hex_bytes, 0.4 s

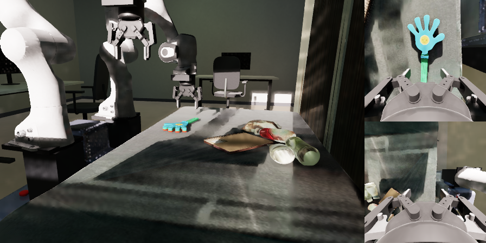R -149 -13 772, -2 100 1, -96 -2 28, 85. L 26 209 1188, 1 100 0, -90 1 45, 85. Camera 295, 0 23 97, 100 0 0

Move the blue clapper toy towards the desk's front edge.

80080080080080080000580580288B806803842005
